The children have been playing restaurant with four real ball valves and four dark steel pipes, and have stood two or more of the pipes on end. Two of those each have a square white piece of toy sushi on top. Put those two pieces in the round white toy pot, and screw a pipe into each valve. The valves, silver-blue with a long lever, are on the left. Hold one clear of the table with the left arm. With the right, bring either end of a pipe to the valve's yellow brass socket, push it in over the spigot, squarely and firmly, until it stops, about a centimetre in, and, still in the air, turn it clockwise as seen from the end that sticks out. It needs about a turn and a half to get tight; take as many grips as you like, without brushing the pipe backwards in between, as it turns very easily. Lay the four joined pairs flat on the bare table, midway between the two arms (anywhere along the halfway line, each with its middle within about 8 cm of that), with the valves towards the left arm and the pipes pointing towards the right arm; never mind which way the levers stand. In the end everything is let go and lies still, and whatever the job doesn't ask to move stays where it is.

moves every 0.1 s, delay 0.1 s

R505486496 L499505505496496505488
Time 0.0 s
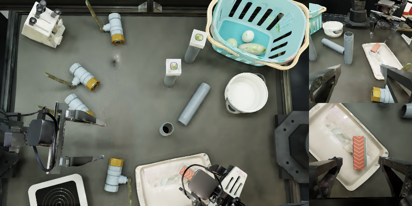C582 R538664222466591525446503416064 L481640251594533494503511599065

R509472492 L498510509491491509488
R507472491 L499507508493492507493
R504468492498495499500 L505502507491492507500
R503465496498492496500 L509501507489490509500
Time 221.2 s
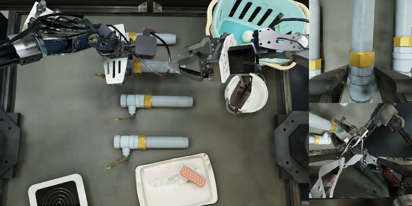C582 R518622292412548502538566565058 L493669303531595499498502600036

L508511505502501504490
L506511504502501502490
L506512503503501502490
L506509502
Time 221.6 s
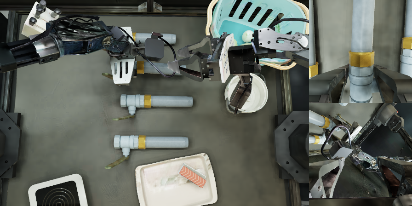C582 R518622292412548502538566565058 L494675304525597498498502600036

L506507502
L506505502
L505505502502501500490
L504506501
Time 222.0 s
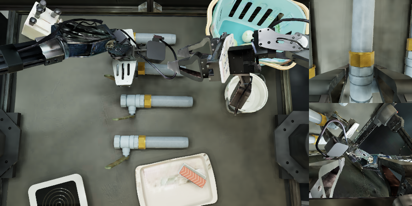C582 R518622292412548502538566565058 L495678304524597499498501600036

L505505502502501501490
L505505503
L504503502
L504501502
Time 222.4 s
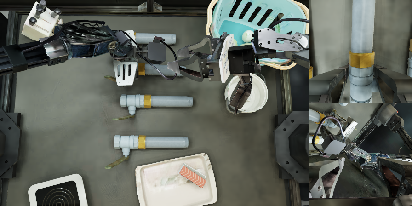C582 R518622292412548502538566565058 L495680305523597499499502600036

L504501501
L504501502
L504501502
L503501501
L502501501
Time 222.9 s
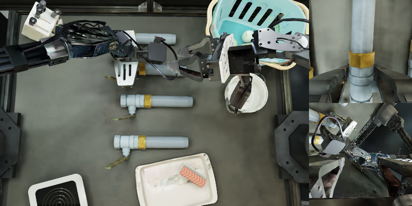C582 R518622292412548502538566565058 L495680305523597499499501600036

L502501500
hold
hold
hold
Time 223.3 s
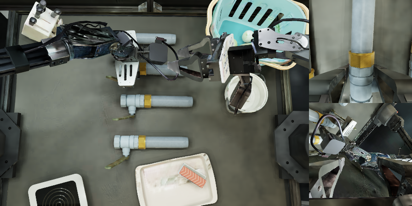C582 R518622292412548502538566565058 L496680305523597500499500600036

hold
L499501499500500500517
L499500500500500500517
L499500500500500500514
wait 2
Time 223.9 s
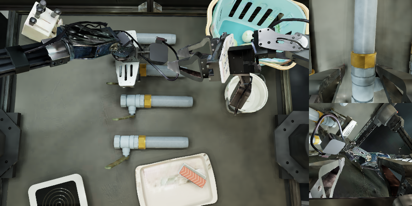C582 R518622292412548502538566565058 L496680305524597501499499600051

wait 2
L496481500
L493461500
L492444502
L490437504
